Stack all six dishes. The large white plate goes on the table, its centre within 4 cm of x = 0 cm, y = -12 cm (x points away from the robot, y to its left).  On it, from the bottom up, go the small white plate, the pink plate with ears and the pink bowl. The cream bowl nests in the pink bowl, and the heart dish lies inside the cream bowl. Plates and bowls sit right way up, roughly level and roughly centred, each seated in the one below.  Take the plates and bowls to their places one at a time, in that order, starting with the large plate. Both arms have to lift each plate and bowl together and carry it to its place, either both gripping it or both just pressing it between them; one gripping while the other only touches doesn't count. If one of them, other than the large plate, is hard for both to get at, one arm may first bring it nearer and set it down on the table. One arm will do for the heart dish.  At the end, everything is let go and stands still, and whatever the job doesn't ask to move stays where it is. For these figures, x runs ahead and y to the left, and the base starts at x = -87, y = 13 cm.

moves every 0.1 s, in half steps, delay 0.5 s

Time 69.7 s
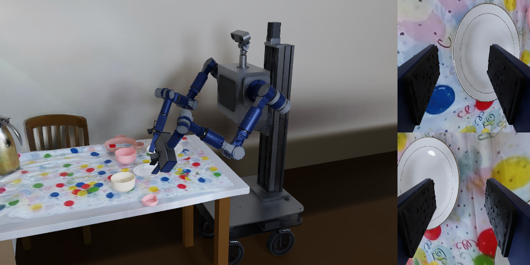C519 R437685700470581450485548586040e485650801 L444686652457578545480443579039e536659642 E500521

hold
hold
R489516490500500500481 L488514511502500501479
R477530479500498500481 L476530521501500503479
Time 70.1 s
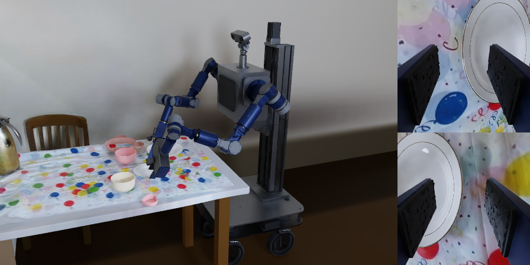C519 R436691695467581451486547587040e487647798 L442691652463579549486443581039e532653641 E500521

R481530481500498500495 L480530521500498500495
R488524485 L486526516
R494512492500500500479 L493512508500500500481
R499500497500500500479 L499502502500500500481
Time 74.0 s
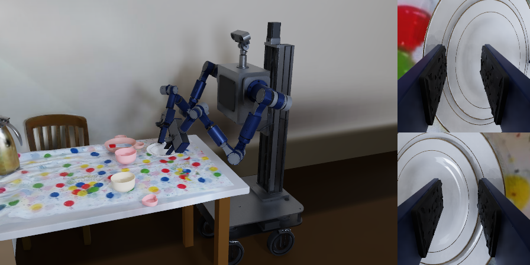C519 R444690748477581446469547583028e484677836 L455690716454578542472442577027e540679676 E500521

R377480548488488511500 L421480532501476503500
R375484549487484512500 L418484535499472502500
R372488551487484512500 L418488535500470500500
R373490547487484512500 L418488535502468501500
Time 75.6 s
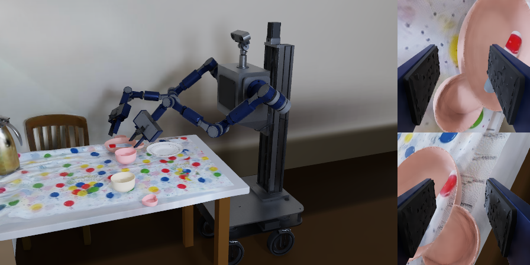C519 R373686772481562424433549557040e456652850 L408687735438577515439441553038e518655701 E500521

R493512470498500499486 L488518498498500499487
R493518464 L484524499
R492522461498502499500 L480526502
R495520471 L484520503
R496514480 L489514502
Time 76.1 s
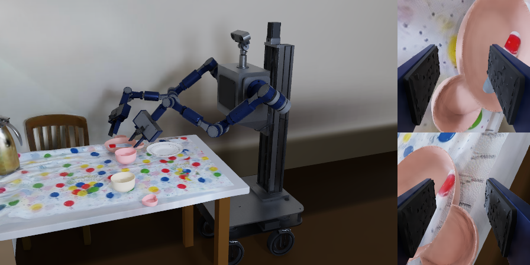C519 R373687772481562424434549557035e456651850 L408688735438577515439441553034e518655701 E500521

R497504490498500499474 L496506501501500498473
R499498497498500499474 L498500499501500498473
R498498499500502500495 L500500500500498500494
R500500500501500498495 L500500500502496501494
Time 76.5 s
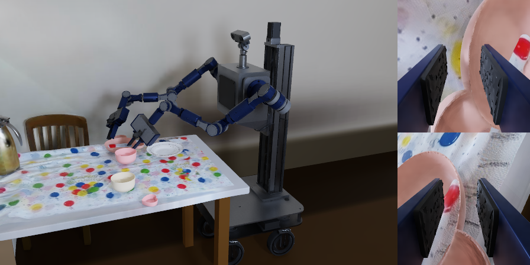C519 R372691764481561423434550556026e455648845 L404693735439578514439442553026e517653701 E500521

R500502500501500498495 L500500500503496499494
hold
hold
hold
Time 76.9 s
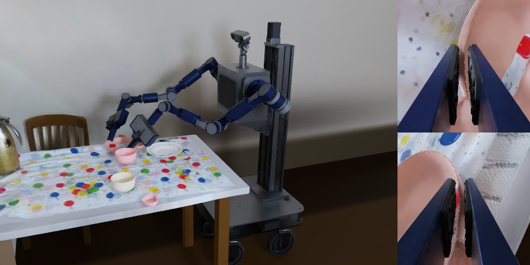C519 R371692762481561423434550556006e455647843 L403694736439578515440442555006e516652701 E500521

hold
R502478501 L503478499
R504458499 L505458498
R539450490500504500495 L536450487502502501494
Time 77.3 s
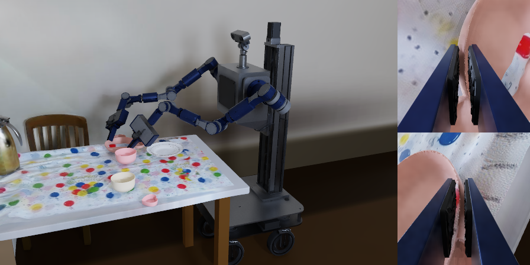C519 R371692762481561423434550556006e455647843 L403694736439578515439442555006e516652701 E500521

R573448485500506500495 L567448479502504501494
R595472482501508498495 L586470471501506498494
R607484478500508500495 L596484468500508500494
R612498477500508500495 L601500465500506500494
R610502477500508500495 L601504465501508498494
R610506477500508500495 L601508465501508498494
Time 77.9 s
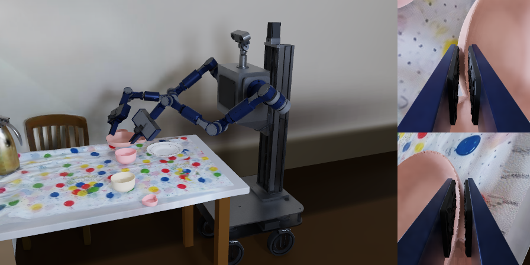C519 R377682760479561423435550557006e458653845 L409684734439577516441442555006e518654700 E500521

R610508477500508500495 L599510465501506498494e553552487
R608510476500508500495 L598512466501506498494e555548489
R606512475500508500495 L596512468502506501494
R588518480 L579520472503504499494
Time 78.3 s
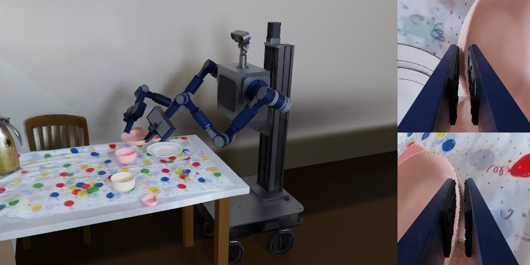C519 R400679756474561425439550561006e470669848 L430680728440577520444442559006e527668695 E500521

R571520484500504500495 L563524477501502498494
R539524492e542520495 L534528488
R511528498 L510532495
R503518499 L503518499
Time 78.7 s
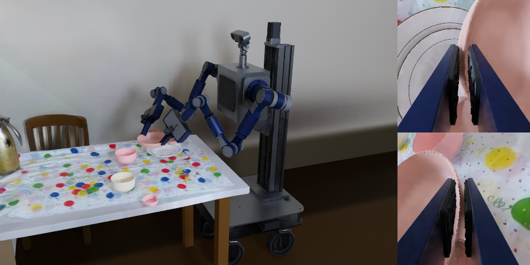C519 R423680750469561427443550565006e483680848 L451682721442578524449442563006e537678691 E500521

R500504500 L501504498
hold
hold
R500498500500500500515 L499496497502498501514
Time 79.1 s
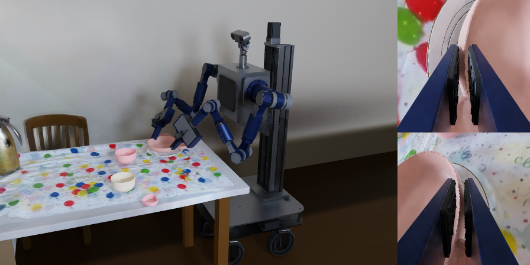C519 R435685748467561428445550567006e493685847 L462687717442578526450442564006e546684688 E500521

R501494498500500500515 L499494497502498501514
R500494500500500500507 L501494498497504501507
R500494500 L500494500
R493476502 L498476495
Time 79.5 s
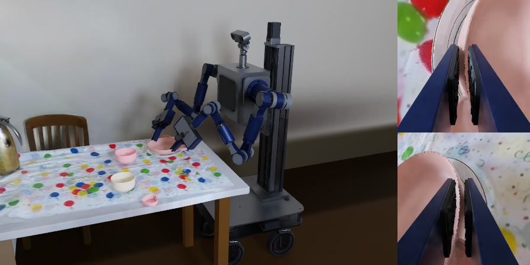C519 R435687748468561428445550567006e494686847 L463689717443578525450442564006e548685688 E500521

R486456504 L496456488
R458462481503504497520 L449460470493510502520
R435476456507510492520 L404470454490518503520
R424484444508512490505 L385478447490520505505
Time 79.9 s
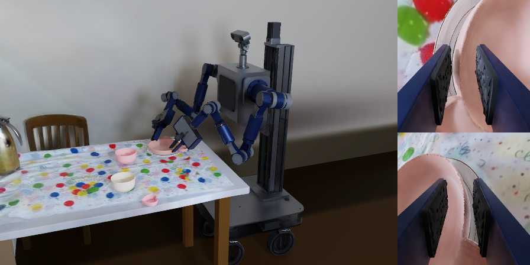C519 R436686748468561428446551567020e493685847 L462688716442577525447441561019e547685687 E500521

R423490441506514487500 L379486445487522506500
R423496441507516486500 L377490447488524504500
R423498441509514486500 L377492447488524504500
R434502447508512490500 L393496454490520505500
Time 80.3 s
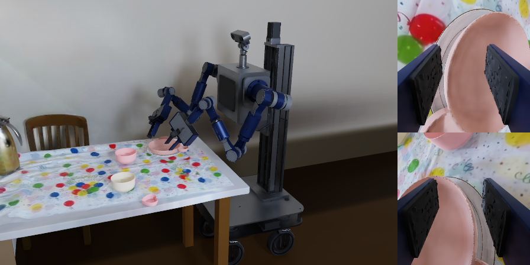C519 R429680745468563429449552569038e487680840 L455681711443578526450443565036e538679685 E500521

R442504452505508493500 L409500462492514504500
R462514468504504495500 L438508476493510502500
R477516479 L463512489495506502500
R489510490 L484508497497504503500
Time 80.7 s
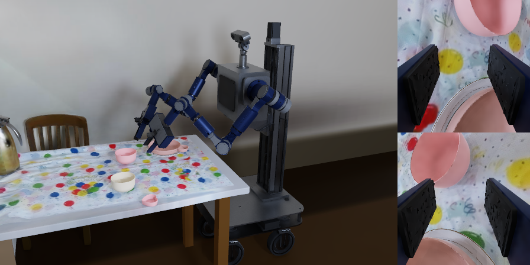C519 R414679734467570436462552576040e478669826 L432680701446579528460446574039e526667675 E500521

L496502499
hold
hold
hold
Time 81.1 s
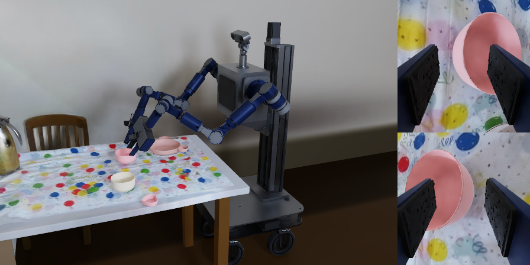C519 R401681724467574442472551581040e472655816 L411681692446579529469450581039e517652670 E500521

R491516490500500500487 L489516507497506501487
R483534481502500501487 L478532516498506499487
R486530480 L478530514
R488522481 L482522511499504502500
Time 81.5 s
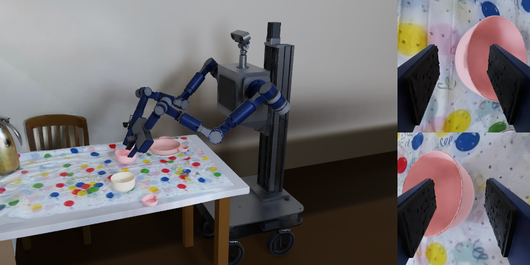C519 R401682723467575442472551581040e472654815 L410682692446579529469450581039e516651670 E500521

R495512490500498500473 L492510506499504502473
R501502498500498500473 L499502502500502500473
R500500500500502500492 L500500500500500500493
R500500500500502500492 L500500500500498500494
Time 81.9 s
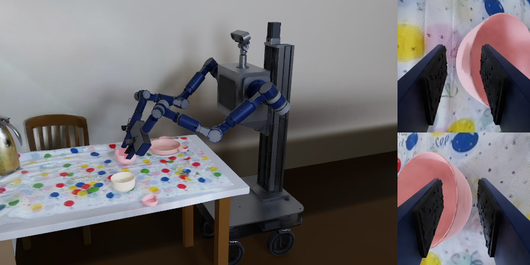C519 R398687721467575442472550582027e472652814 L408687694447580529471451582026e516650671 E500521

R500498500501502498493 L500500500501498498494
R500498500
hold
hold
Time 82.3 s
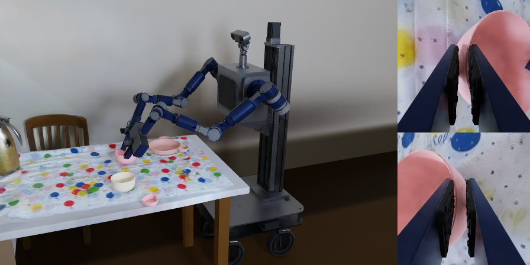C519 R397689719467575443470549582009e472650813 L406689695447579530475451583007e515649672 E500521

hold
R500480500 L500480500
R500460500 L502460501
R519438511 L519438511
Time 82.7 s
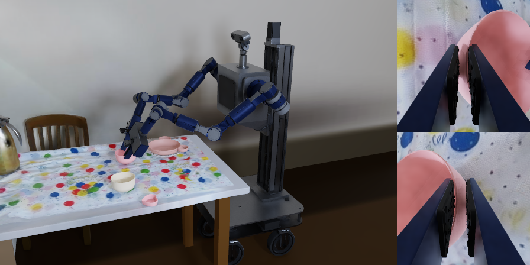C519 R397689719467576443470548582009e471650813 L406689695448580530474451584006e515649672 E500521

R540426520 L539426522
R561440532 L565442533
R580454543 L582458543
R591476549 L591476549
R593484549 L593488549
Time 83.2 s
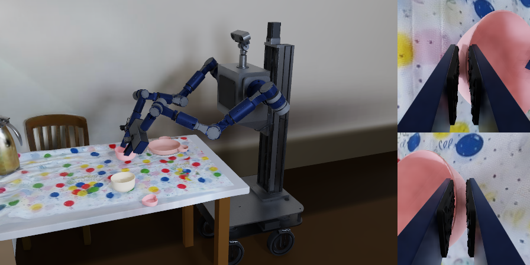C519 R398683720467576444470548582009e471649813 L407683696448580530474452584006e514648672 E500521

R595494550 L595496550
R595500550 L595502550
R592508547 L589510548
R586514545e546548520 L586516545
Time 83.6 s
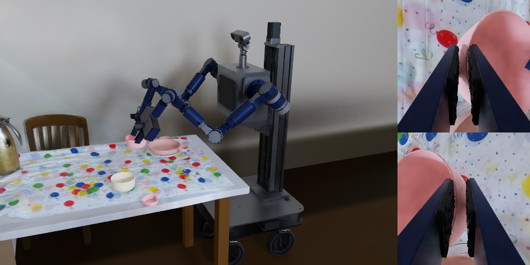C519 R411672726467576443470549582009e474655815 L419671702448580530474452584006e516652673 E500521

R563528532e545544522 L563530532e539544528
R541540521 L541540521e540542520
R519540511 L521542512
R504542501 L505542504
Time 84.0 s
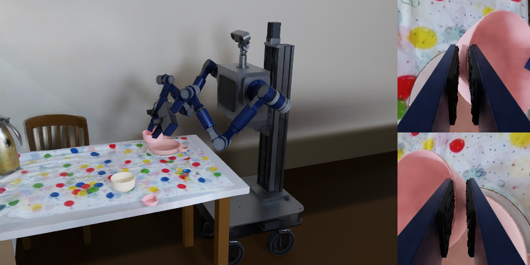C519 R433670739467576443470549582009e481667821 L442669715447579530475451584006e523664679 E500521

R500536500 L500536500
R500528500 L500530500
R500516500 L500516500
hold
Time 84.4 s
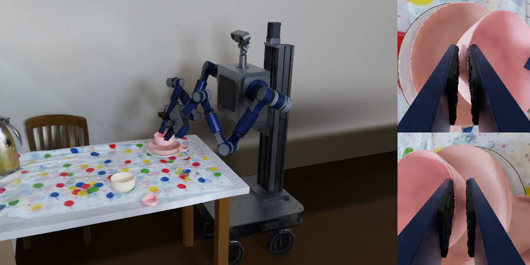C519 R446676745467576443471549582009e489676826 L454675721448580530475451584006e531673684 E500521

hold
hold
R500498500497498501519 L500498500500500500520
R500498500498498499519 L500498500500500500520
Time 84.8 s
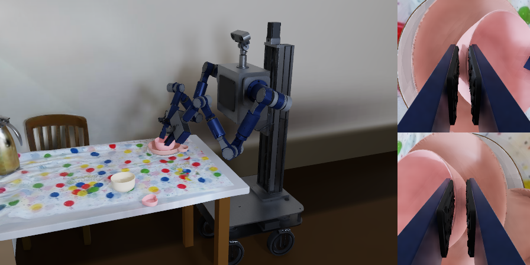C519 R446683745467576443471549582009e492679829 L454682721448580530474451583006e535677683 E500521

R500496500502498501508 L500496500497504501508
R500494500 L500494500
R497474508 L503474492
R495454515 L505454485
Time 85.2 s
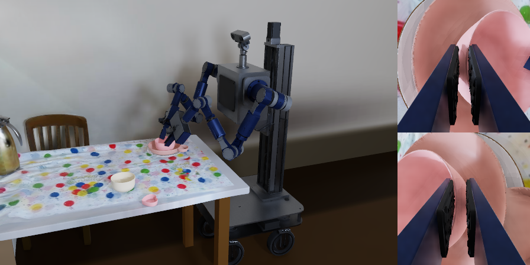C519 R446683745467575443471550582014e493680830 L454683721448580530473451583011e536677683 E500521

R495466509 L487456445495498502514
R499486502 L470468405489496500514
R499494502 L462484383484492497500
R500494500 L459494375484490497500
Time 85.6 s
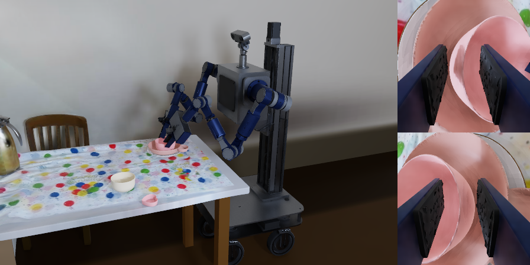C519 R446682746467575443471550582027e492679829 L455682720448580530471450582025e535676682 E500521

R500494500 L458500371480488497500
R500496500 L458504371478486497500
L457504373479486495500
L458504371479486495500
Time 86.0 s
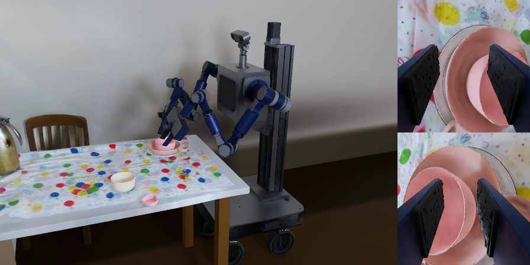C519 R445676747467575443471550582027e489677827 L451674706447581525468454583039e529670677 E500521

R500498500 L458504371479488495500
R502496501 L457504373479488495500
R502496501 L457506375480488495500
R500496500 L459508375482488496500
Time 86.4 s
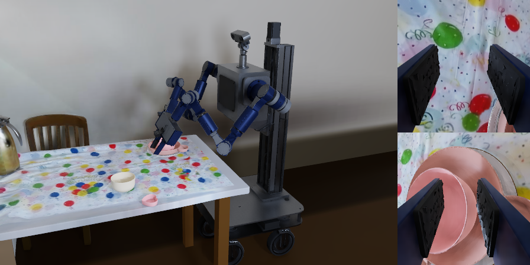C519 R445675747467575443471550582027e488676827 L443675682448585510458465584039e526664667 E500521

R500496500 L463510392486492497500
R500496500 L468512409488496498500
L479514440492498497500e491480497
R500498500 L487516466494500498500e494492504
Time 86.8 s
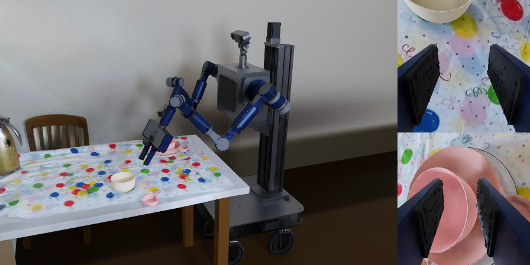C519 R445675747467575443471550582027e488676827 L432677651453587489445481581039e523655656 E500521

L492508487
hold
hold
hold
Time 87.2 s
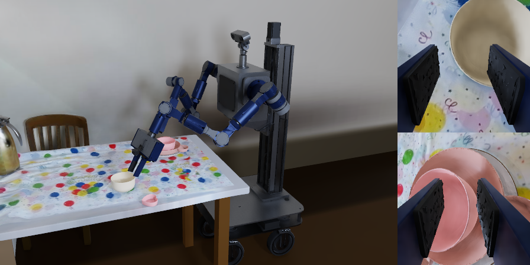C519 R445674747467575443471550582027e488675826 L425680628456587477438489577039e522647651 E500521

hold
hold
L491516495500502500482
L481532489500500500482
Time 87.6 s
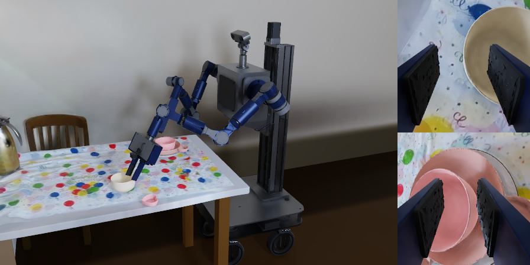C519 R445674747467575443471550582027e488675826 L424682625456587476437490577039e521647651 E500521

L482530490
L487524494
L492512497499500502478
L498504499500500500478
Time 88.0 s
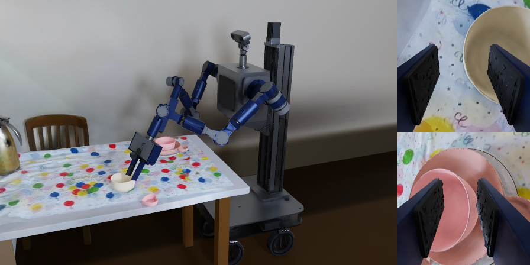C519 R445674747467575443471549582027e488675826 L423682625456587476438490578032e521646651 E500521

hold
hold
hold
hold
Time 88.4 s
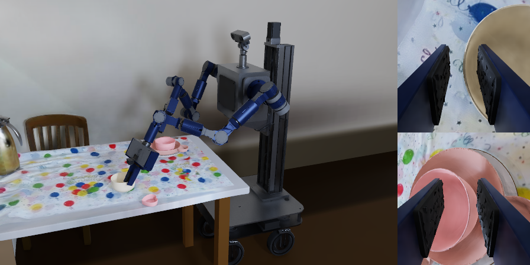C519 R445674747467575443471549582027e488675826 L420688623456587476438490577021e520646651 E500521

hold
hold
hold
L502484507
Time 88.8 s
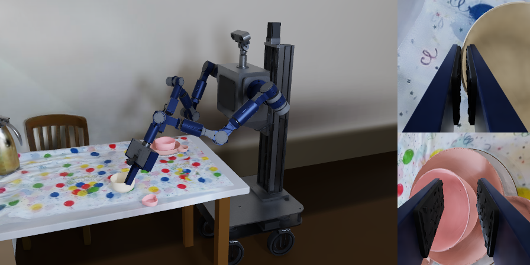C519 R445674747467575443471549582027e488675826 L420688623456586475437490577003e520646652 E500521

L504466512
L513470547
L522480577
L528494595
L529496599
L530502602
L530502602
L531506600
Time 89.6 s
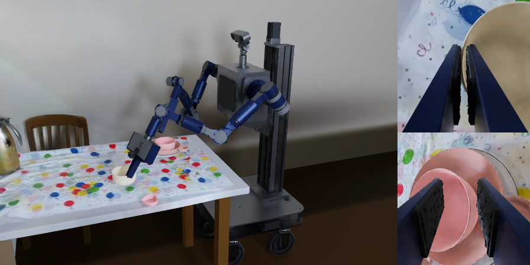C519 R445674747467575443471549582027e488675826 L422682630456586475438490578003e520647654 E500521

L528508597
L523514580
L520518564
L511524536
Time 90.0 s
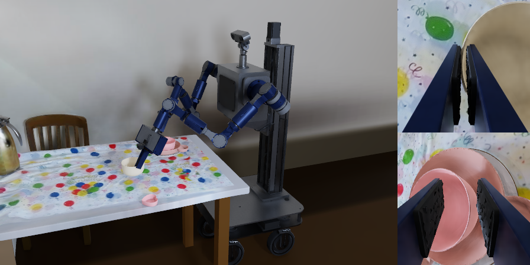C519 R445674747467575443471549582027e488675826 L428681652456586475438490578003e520655662 E500521

L503528510
L502514501
hold
hold
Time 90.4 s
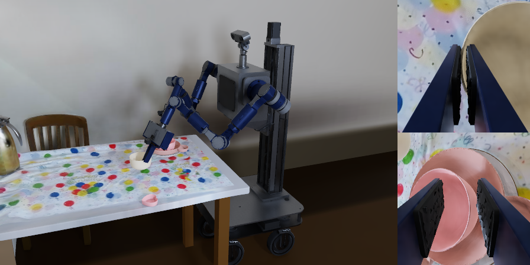C519 R445674747467575443471549582027e488675826 L433683669456586476438490578003e521660671 E500521

hold
L500500500500500500521
L500498500500500500521
L500496500500500500509
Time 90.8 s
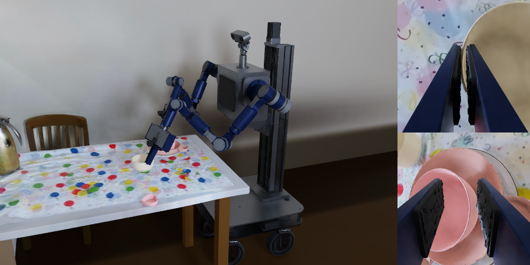C519 R445674747467575443471549582027e488675826 L435688674457587476438490578003e523663674 E500521

L500494500
R499494497 L502476494
R498488495 L506458489502502501500
R482482449497504497514 L503452486513516500516
R466480408496506494514 L497454484522526499516
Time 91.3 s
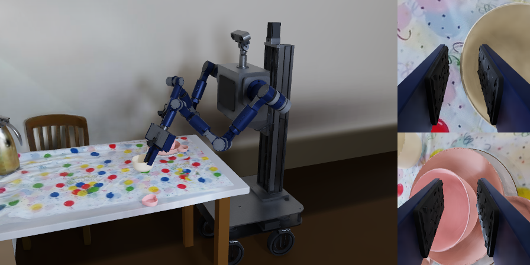C519 R445674747467575443471549582027e488675826 L435688674456587476438490578023e523663674 E500521

R462486390496506494500 L494462481530534498500
R458494382494508494500 L493470483537544498500
R460508384494510492500 L493482485539544499500
R461518387494510492500 L493492489537542498500
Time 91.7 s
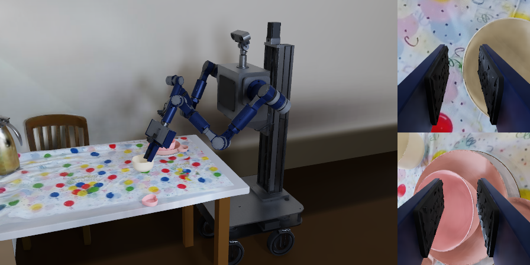C519 R444672745468575443472550582032e487673823 L435682673455587480441488580029e521660672 E500521

R468534409496506494500 L491512495528532499500
R475546432498504495500 L490530499521522501500
R484538461 L492532504513514500500
R494530481 L494530506507508498500
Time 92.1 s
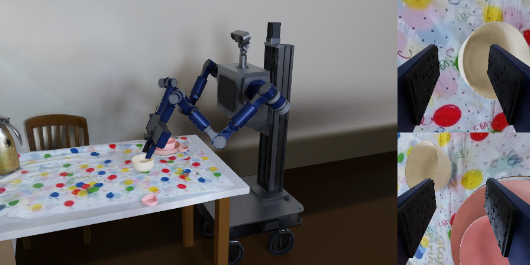C519 R436670724468575442478554581040e486664812 L435675670456589509462472588039e520655663 E500521

R497516490 L496514505
R499504497
hold
hold
